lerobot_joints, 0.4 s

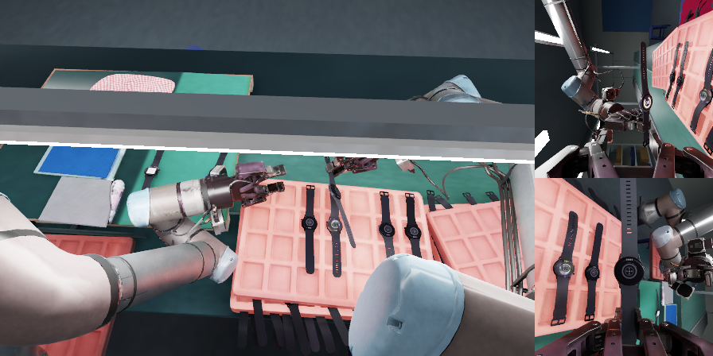R joints 69 -73 84 -68 -51 -39, 560 -197 267, -17 73 -66, -4 66 75, 19. L joints 56 -62 118 -237 -129 -89, 498 -71 310, 30 -96 0, 0 -1 -100, 60. Camera 118 -58 899, 54 3 -84, 5 -100 0
{"right_j1.pos": 69.2, "right_j2.pos": -72.8, "right_j3.pos": 83.6, "right_j4.pos": -68.0, "right_j5.pos": -51.3, "right_j6.pos": -38.8, "right_grip.pos": 21, "left_j1.pos": 56.1, "left_j2.pos": -61.7, "left_j3.pos": 118.4, "left_j4.pos": -236.6, "left_j5.pos": -129.4, "left_j6.pos": -89.4, "left_grip.pos": 68}

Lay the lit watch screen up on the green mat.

{"right_j1.pos": 71.9, "right_j2.pos": -55.2, "right_j3.pos": 67.9, "right_j4.pos": -20.7, "right_j5.pos": -34.8, "right_j6.pos": -81.6, "right_grip.pos": 0, "left_j1.pos": 56.1, "left_j2.pos": -61.7, "left_j3.pos": 118.4, "left_j4.pos": -236.6, "left_j5.pos": -129.4, "left_j6.pos": -89.4, "left_grip.pos": 69}
